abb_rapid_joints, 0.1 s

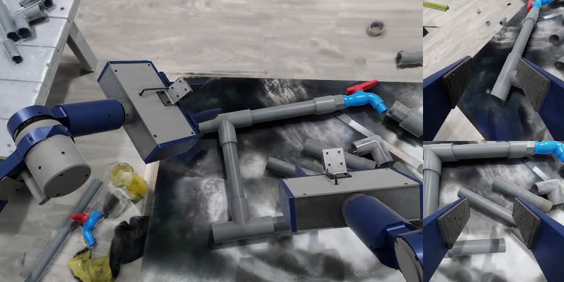R joints -75 117 67 -93 -25 84 9, 497 -24 90, 53 11 -84, 19 -98 -1, 53. L joints -121 -69 139 -91 -35 49 10, 613 174 102, 53 -52 -67, -78 -60 -15, 54. Camera 295 74 661, 39 13 -91, 11 -99 -9
T_ROB_R: MoveAbsJ [-75.2,117.5,67.4,-92.6,-25.2,84.0,9.4], vmax, fine, tool0;
T_ROB_R: g_MoveTo 52.6;
T_ROB_L: MoveAbsJ [-121.0,-69.1,139.5,-91.0,-35.2,48.8,9.7], vmax, fine, tool0;
T_ROB_L: g_MoveTo 53.7;

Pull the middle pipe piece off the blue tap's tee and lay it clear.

T_ROB_R: MoveAbsJ [-71.9,123.7,65.8,-80.1,-30.0,80.1,14.9], vmax, fine, tool0;
T_ROB_R: g_MoveTo 52.4;
T_ROB_L: MoveAbsJ [-130.5,-74.3,142.5,-76.8,-50.5,51.1,25.9], vmax, fine, tool0;
T_ROB_L: g_MoveTo 54.3;
